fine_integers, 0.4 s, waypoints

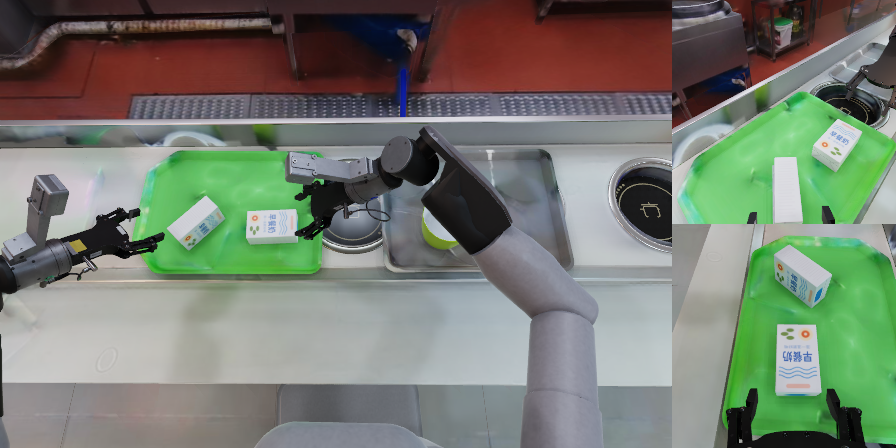R 473 83 219, -1 71 -71, 100 1 -1, 69. L 441 366 259, 57 -58 -58, -71 -70 1, 67. Camera 140 9 949, 39 1 -92, -2 -100 -2
47339,8288,21857,-17527,-17636,-7184,6890,44088,36641,25925,23223,-9657,11915,6654

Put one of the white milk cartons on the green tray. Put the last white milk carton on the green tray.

46632,4208,25460,-17551,-17685,-7295,7040,43376,37276,27201,23181,-9613,12019,7031
